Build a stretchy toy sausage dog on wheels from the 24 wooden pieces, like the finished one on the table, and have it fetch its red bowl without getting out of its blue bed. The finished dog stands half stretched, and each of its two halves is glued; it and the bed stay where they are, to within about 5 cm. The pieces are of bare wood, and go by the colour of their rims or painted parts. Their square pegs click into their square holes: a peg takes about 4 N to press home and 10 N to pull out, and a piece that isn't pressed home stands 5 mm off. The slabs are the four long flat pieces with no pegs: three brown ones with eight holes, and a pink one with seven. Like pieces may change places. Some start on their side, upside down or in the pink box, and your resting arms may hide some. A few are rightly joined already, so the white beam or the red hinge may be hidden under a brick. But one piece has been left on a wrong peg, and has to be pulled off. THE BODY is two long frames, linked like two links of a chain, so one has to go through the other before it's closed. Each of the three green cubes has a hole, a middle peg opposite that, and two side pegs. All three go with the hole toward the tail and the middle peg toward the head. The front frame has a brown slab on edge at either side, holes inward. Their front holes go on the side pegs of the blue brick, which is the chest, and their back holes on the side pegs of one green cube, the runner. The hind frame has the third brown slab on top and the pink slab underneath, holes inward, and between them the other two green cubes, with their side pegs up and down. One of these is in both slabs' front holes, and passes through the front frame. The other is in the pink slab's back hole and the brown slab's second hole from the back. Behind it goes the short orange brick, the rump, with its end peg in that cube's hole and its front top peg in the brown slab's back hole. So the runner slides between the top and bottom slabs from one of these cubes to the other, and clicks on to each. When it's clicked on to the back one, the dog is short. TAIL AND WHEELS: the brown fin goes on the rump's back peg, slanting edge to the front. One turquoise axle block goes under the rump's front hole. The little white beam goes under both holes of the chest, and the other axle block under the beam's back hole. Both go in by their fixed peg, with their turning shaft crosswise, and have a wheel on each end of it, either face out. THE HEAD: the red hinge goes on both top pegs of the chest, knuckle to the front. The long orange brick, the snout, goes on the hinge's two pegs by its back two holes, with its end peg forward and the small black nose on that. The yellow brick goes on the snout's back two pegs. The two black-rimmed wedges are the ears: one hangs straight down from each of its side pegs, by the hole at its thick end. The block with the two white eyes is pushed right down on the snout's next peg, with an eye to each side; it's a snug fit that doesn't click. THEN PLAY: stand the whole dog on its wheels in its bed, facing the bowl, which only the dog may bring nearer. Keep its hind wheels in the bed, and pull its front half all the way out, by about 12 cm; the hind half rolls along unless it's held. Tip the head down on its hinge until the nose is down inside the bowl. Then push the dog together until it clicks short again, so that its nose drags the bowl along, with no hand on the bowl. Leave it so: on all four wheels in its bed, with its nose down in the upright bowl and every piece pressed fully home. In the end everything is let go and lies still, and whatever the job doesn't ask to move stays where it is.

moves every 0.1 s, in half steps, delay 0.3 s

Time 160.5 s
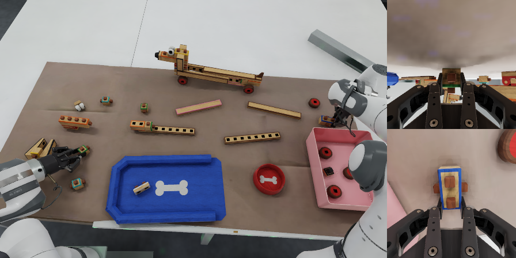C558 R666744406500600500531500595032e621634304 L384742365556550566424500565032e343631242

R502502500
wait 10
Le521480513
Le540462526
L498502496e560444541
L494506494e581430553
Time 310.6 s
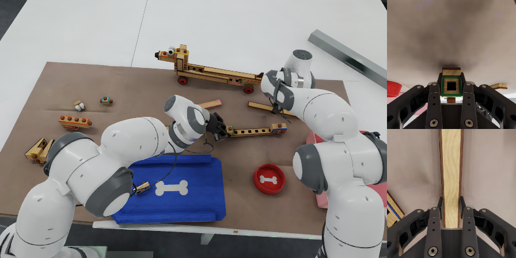C558 R599745425499600500526500597031e591639311 L541742391571570508489500599032e441638302

hold
hold
hold
hold
hold
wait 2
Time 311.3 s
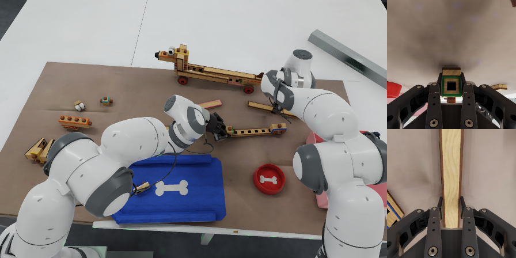C558 R599744425499600500526500597031e591639311 L541742391570571508489500599032e441638302

R500474498
R500448498
R489424487504494498490
R481410477510488495490 L502504500
R478418469512484493490 L502504500
R471436448514480491490 L502506500
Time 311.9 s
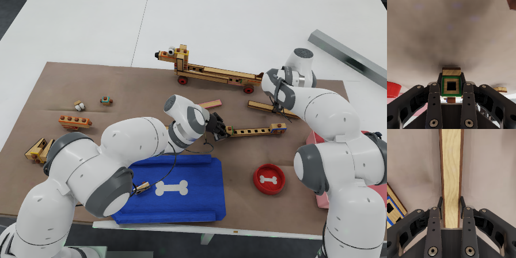C558 R599741424499600500526500597031e591637310 L541742391570571508489500599032e441638302

R466454436516478491490 L502506500
R464466428517478489490 L502506502
R459474422518478491490 L502506502
R455474420520478491490 L502506502
R455474420520478493490 L502504502
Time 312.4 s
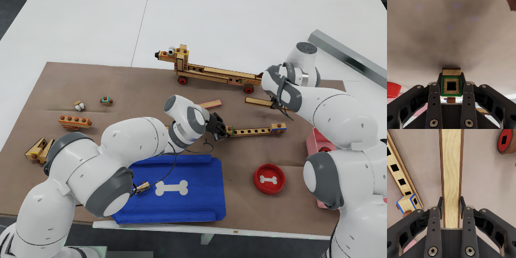C558 R592728420497600506518494598031e590628300 L541742391570571508489500599032e441638302

R453474421520476493490 L502504502
R451474423520476493490 L502504502
R456476428520478495490 L502504502
R469480448516484495490 L502504502
R475492457514486495490 L502504502
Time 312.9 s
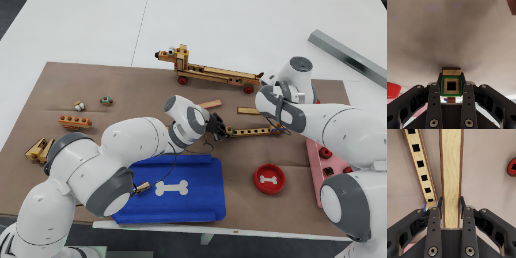C558 R581724405497599516504484599031e591616284 L541742391570571508489500599032e441638302

R482502471514488495490 L502504502
R485508479514488495490 L502504502
R487510483514488495490 L502504502
R492504492510490495490 L502504502
R498502500508494496490 L502504502
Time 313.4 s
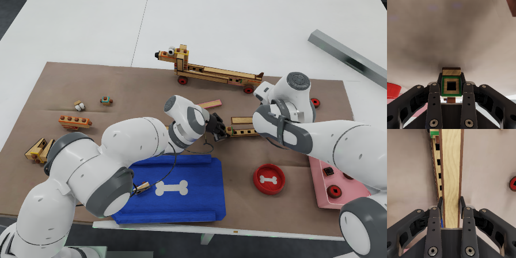C558 R574722395495597522496477597031e593612273 L540743391570571508489500599032e441639302

R502502508508496494490 L502504502
R503504512508496494490 L502504500
R503508512506496496490 L500504500
R503512514506498496490 L500504500
R503510516506498496490 L500504498
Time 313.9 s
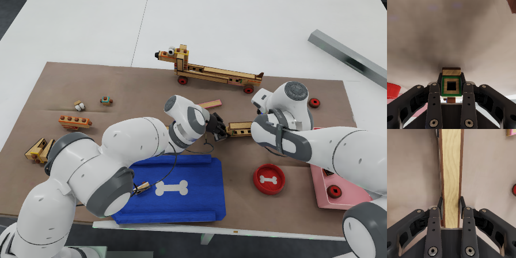C558 R571726391494597525492474596031e593611271 L541743391570571508489500599032e441639302

R501508518506498496490 L500504498
R501504520506498496490 L500504498
R501502522506498496490 L500504498
R501500522506498496490 L500504498
R501500522506498496490 L500504498
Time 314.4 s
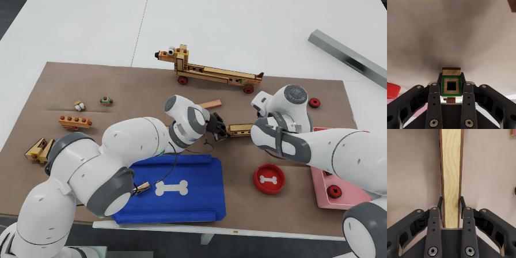C558 R572728390495597525492474596031e593611271 L541743391570571508489500599032e441639302

R501502520504498496490 L500504498
R501504516 L500504498
R501504514 L500504498
R501502512 L500504498
R499500510 L500504498
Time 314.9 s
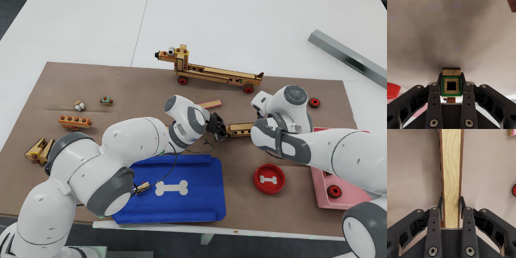C558 R572727391495596527490472596031e593611271 L541743391570571508489500599032e441639302

R500498508 L500504498
R500498504 L500504498
L500504498
L500504498
R502498496 L500504498
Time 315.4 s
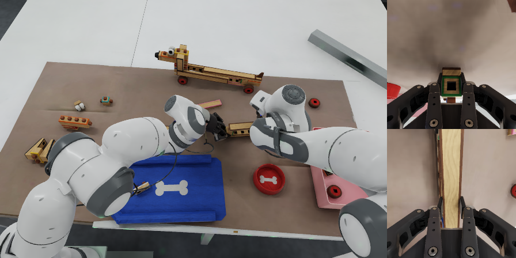C558 R572728393496596528489472595031e593612273 L541743391570571508489500599032e441639302

R502500496 L500504498
R502500496 L500504498
R502500496 L500504498
R502498496 L500504498
L500504498
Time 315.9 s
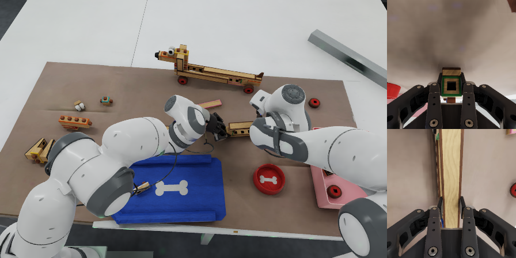C558 R572728393496596528490472595031e592612273 L541743391570571508489500599032e441639302

L500504498
L500504498
L500504498
L500504498
L500504498
L500504498
R496500496 L500504498
R494504496500500504490 L500504498
R496506496 L500504498
R498508496 L500504498
R498512496 L500504498
R496514496 L500504498
R496516496 L500504498
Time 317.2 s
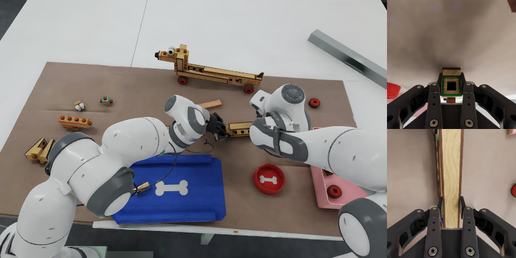C558 R572728393496596527490472596031e592612273 L541743391570571508489500599032e441639302

R496520496 L500504498
R496518496 L500504498
R496518498 L500504498
R494516498 L500504498
R492516498 L500504498
R490516499 L500504498
R490516499 L500504498
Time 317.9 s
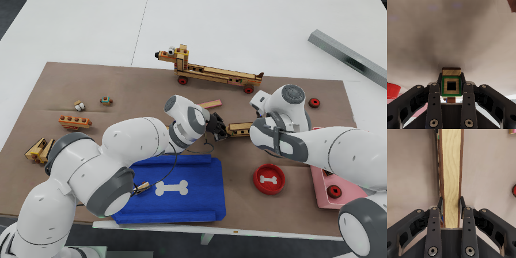C558 R572728393496596527490473596031e593612273 L541743391570571508489500599032e441639302

R490516501 L500504498
R490516501 L500504498
R490516501 L500504498
R490516501 L500504498
R490516501 L500504498
R490516501 L500504498
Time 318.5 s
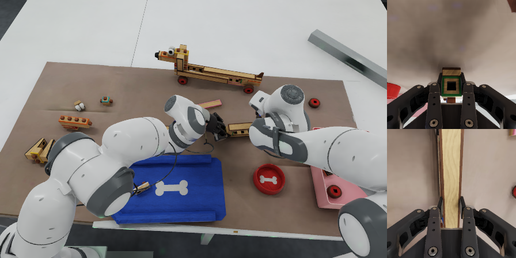C558 R571728392496596527490473596031e592612273 L541743391570571508489500599032e441639302

R488516501 L500504498
R488516501 L500504498
R488514501 L500504498
R488514501 L500504498
R488514501 L500504498
R488514501 L500504498
R488514501 L500504498
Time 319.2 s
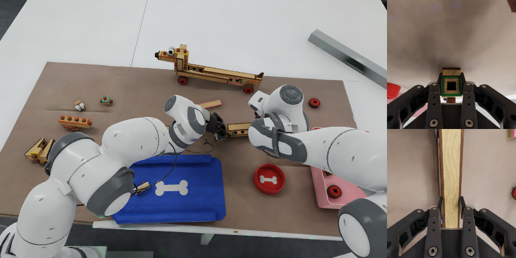C558 R570729392496596527490473596031e592612273 L541743391570571508489500599032e441639302

R488514501 L500504498
R488514501 L500504498
R486514501 L500504498
R486514501 L500504498
R486514501 L500504498
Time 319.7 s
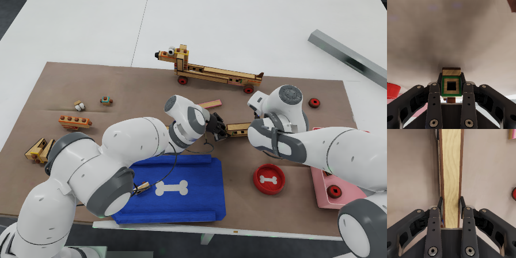C558 R569729392496596527490473596031e592612273 L541743391570571508489500599032e441639302

R486514503 L500504498
R486514503 L500504498
R488514507 L500504498
R489514511 L500504498
R493514518 L500504498
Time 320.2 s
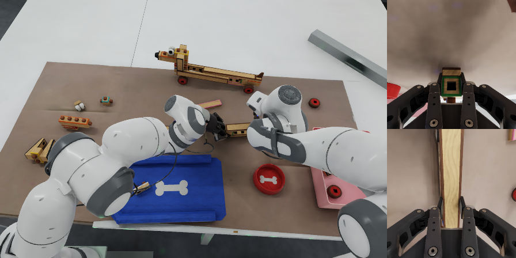C558 R569729392495596527490473596031e592612273 L541743391570571508489500599032e441639302

R497514524 L500504498
R498514526 L500504498
R503516526 L500504498
R507516526 L500504498
R507516522490502503490 L500504498
R503516520480502501490 L500504498
R499516518472500502490 L500504498
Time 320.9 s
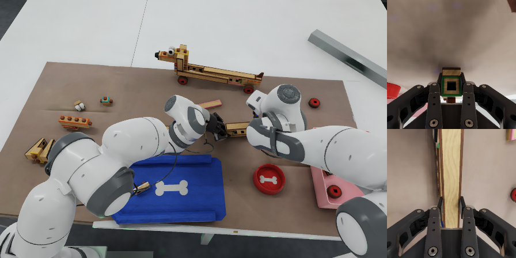C558 R568729393496596527490473596031e592612274 L541743391570571508489500599032e441639302

R491514523468498502490 L500504498
R487516525466498502490 L500504498
R485516525464496502490 L500504498
R485518521474496505490 L500504498
R485520519486496507490 L500504498
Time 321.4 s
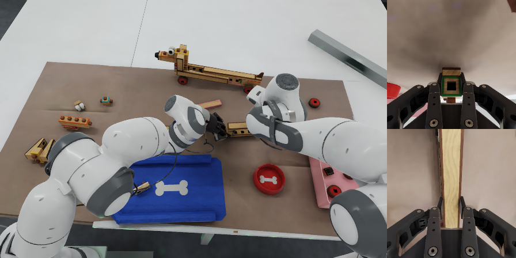C558 R571729393499599514492486599031e590614278 L541743391570571508489500599032e441639302

R483520513494496508490 L500504498
R482518507496496508490 L500504498
R482514505496496508490 L500504498
R482512505496496508490 L500504498
R482512505498496508490 L500504498
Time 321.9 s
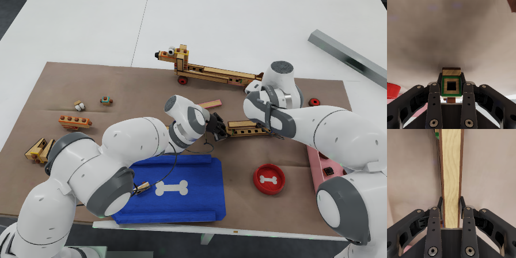C558 R572729395501600502493498600031e588617285 L541743391570571508489500599032e441639302

R484512507498496508490 L500504498
R488510507498498506490 L500504498
R490510505 L500504498
R494510504 L500504498
R494510504 L500504498
